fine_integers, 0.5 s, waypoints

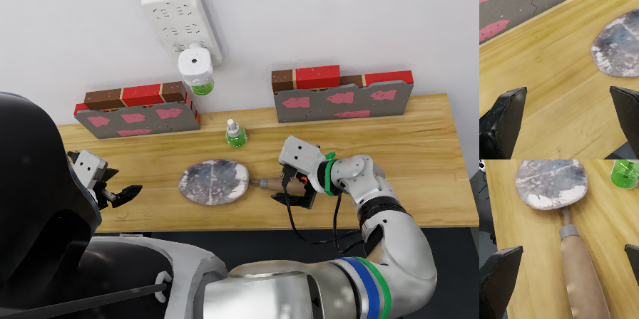R 263 -113 66, 18 79 -59, 96 -26 -4, 80. L 237 204 93, 66 -34 -67, -46 -89 0, 67. Camera -17 -189 717, 43 22 -88, 11 -97 -20
26313,-11318,6556,-19006,-14236,-9271,7980,23675,20359,9344,26323,-6399,11684,6710

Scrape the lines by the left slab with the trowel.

26763,-10021,5271,-18174,-16711,-7641,7980,23705,20306,9303,26287,-6393,11712,6768
